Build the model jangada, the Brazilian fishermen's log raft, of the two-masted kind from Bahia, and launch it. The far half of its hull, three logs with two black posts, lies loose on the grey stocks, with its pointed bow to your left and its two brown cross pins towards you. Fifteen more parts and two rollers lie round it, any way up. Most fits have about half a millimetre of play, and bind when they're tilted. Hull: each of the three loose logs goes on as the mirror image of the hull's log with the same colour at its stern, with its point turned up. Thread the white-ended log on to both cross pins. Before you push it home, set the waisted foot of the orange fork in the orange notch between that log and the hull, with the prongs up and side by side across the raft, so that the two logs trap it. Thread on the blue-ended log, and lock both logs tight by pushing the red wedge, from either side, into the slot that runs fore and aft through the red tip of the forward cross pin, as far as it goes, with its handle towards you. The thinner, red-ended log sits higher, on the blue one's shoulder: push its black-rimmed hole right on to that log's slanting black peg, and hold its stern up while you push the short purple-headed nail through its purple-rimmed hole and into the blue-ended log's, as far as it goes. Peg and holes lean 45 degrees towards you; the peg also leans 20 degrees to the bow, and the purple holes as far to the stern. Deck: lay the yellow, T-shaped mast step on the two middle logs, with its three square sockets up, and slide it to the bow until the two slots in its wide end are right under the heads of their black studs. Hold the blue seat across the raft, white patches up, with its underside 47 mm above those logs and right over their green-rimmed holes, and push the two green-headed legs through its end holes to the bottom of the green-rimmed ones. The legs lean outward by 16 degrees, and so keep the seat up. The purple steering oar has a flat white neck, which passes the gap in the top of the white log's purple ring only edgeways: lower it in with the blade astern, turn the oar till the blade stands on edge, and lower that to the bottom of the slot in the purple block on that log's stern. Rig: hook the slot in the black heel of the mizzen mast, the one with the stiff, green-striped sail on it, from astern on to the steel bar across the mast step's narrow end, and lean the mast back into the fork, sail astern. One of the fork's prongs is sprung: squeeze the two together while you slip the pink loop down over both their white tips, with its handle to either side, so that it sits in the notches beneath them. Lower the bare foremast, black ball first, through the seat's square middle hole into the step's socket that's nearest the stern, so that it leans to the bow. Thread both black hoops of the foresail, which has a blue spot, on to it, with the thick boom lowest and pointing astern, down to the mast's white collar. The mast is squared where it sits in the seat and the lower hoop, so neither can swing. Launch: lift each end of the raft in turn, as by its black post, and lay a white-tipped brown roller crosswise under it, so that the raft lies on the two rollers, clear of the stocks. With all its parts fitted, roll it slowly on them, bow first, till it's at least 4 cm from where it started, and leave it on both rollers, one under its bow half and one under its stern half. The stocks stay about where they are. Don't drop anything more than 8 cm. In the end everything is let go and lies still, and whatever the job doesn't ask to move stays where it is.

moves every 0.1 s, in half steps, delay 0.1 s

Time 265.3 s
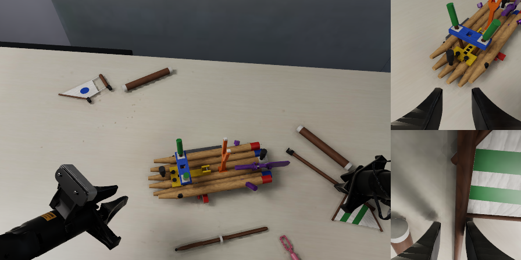C557 R592683329477590537432513428022 L460646308558555561572501431026

R493478507500494498508
R496468504493496495505
R500458504485498491500
R509458509479502488500
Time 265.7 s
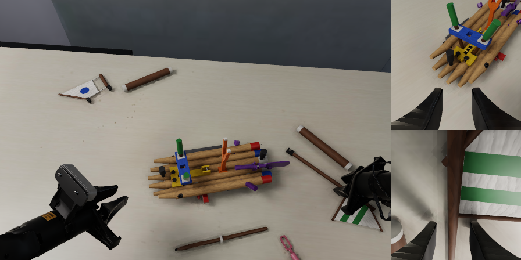C557 R591682327477592531433509426031 L460646308558555561572501431026

R515462513476504484500
R513470507474504484500
R510474503472504485500
R507476507483502490500
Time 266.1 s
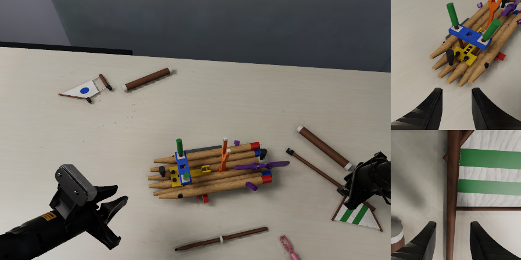C557 R592680326484597517433502426031 L460646308558555561572501431026

R505480512493502493500
R501484514
R504484516
R504484518
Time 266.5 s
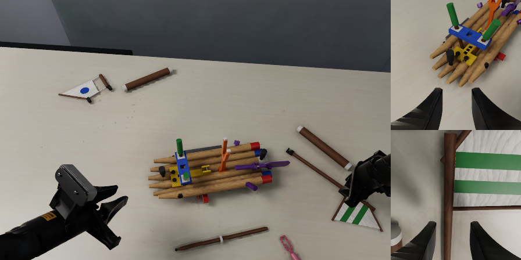C557 R592679324487599510433499426031 L460646308558555561572501431026

R502484518
R502486516
R501490510
R501494506
